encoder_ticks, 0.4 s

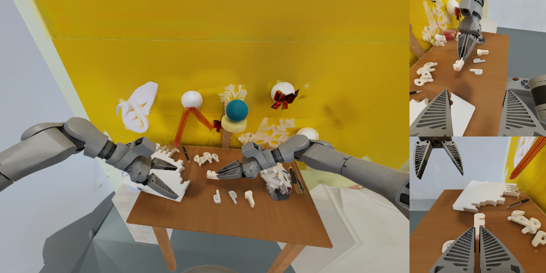R joints -7 -51 -63 -77 37 -1 57, 538 -43 78, 9 83 -54, 99 -12 0, 9. L joints 38 69 17 -117 -30 31 -63, 444 135 150, 11 -69 -72, -99 -16 0, 119. Base. Camera 48 24 646, 81 0 -59, 0 -100 0
1971,1469,1336,1174,2466,2037,2694,9,2482,2835,2240,722,1712,2406,1326,119,0,0,2048

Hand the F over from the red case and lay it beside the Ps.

2041,1484,1214,1135,2476,2070,2705,7,2482,2835,2240,722,1712,2406,1326,119,0,0,2048
